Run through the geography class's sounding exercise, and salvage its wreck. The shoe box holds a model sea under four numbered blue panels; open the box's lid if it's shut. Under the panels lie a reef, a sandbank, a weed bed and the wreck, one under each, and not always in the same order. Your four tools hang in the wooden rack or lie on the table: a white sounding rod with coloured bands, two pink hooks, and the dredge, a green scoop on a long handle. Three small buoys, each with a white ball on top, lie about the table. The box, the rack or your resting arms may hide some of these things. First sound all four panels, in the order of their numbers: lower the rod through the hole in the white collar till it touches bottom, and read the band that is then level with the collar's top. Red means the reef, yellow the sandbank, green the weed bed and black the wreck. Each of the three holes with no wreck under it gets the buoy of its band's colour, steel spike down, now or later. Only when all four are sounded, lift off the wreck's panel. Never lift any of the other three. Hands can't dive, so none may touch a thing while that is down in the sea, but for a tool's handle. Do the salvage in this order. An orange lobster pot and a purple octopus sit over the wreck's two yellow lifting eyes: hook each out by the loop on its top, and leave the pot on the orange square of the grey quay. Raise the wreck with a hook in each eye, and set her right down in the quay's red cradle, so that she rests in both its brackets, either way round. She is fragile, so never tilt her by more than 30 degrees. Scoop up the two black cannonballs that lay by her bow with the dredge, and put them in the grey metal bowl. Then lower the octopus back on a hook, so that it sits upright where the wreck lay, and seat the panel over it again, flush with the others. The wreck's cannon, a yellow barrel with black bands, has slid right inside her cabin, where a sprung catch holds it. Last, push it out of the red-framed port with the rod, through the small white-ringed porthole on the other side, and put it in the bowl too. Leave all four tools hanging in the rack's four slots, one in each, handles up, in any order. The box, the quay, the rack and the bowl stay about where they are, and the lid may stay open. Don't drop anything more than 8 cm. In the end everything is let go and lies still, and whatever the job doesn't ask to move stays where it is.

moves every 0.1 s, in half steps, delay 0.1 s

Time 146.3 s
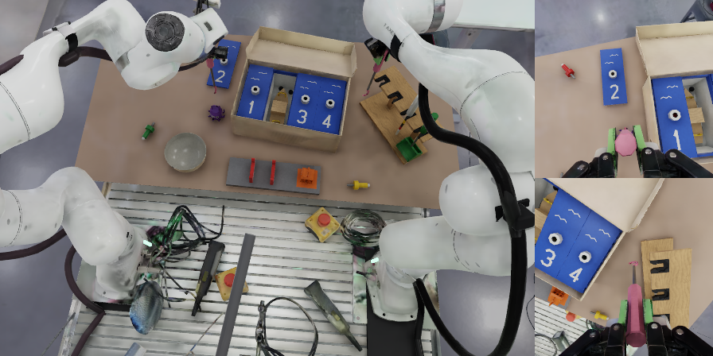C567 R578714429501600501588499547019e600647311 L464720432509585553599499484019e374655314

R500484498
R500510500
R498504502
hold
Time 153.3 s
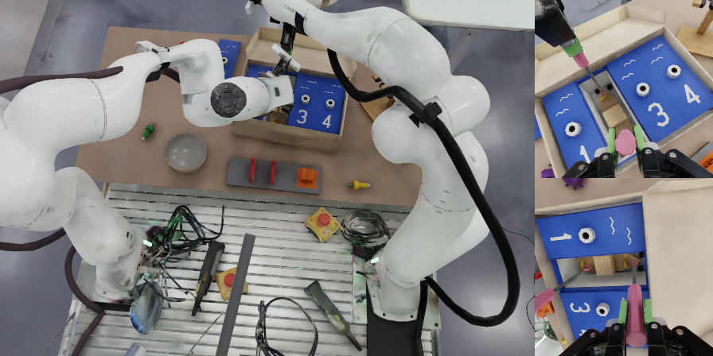C567 R518738448498599489521511597019e579662351 L511737411532578554583505444019e396650324

R497500484 L493494490
R495500484 L498488496
R497496490 L500484500
R498490496 L500484500
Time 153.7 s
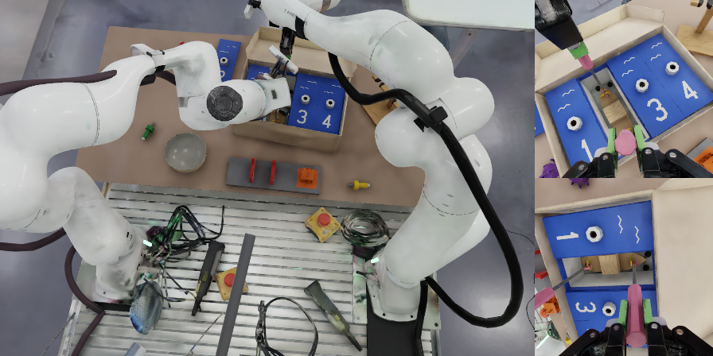C567 R517737445498599490521511597019e580660349 L510735410531578554583505445019e393650322

R500486500 L500484500
R500484500 L500484500
R500484498 L502482500
R500484500 L502484500
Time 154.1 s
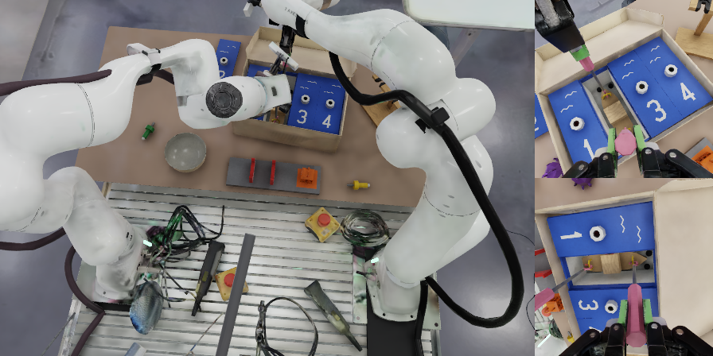C567 R517734445498599490521511597019e580660349 L510732410531578554583505445019e392651321

R500484500 L502490500
R498484500 L500496500
R500490500
R500494500
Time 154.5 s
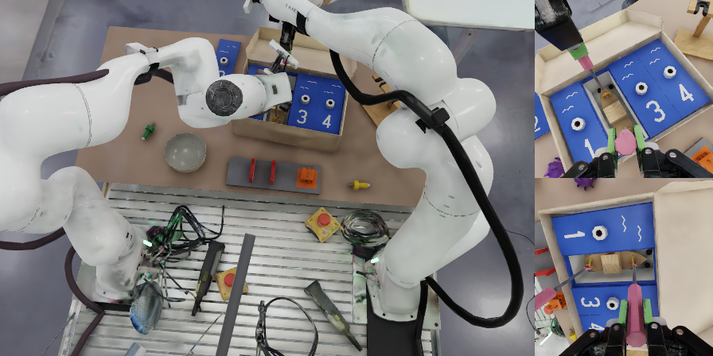C567 R517732445498599490521511597019e580660349 L510731410531578554583505445019e392651321

hold
hold
hold
hold
